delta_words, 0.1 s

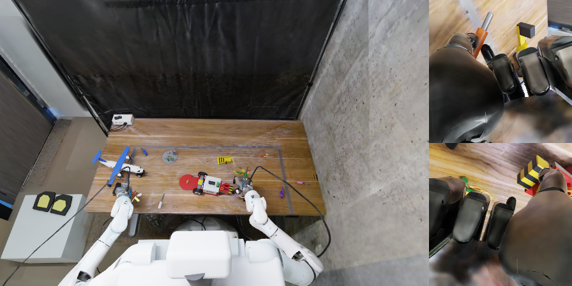R 142 1283 529, -25 97 6, -24 0 -97, 48, tips -32 -133 241, -29 -191 242, -7 -144 142, 13 -146 138, 32 -150 128. L -500 1287 467, -41 91 -9, -34 -6 94, 8, tips -28 160 227, -31 177 229, -12 152 144, 5 158 133, 24 162 123. Camera 1373, 2 83 55, 100 -2 0

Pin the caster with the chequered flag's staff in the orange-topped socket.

R right 0 tipaway 0 open 3t500500500i500500500r500500500l500500500 L right 21 up 42 near 1 tipaway 6 ccw 5 tipright 4 close 8t500499500m500500500
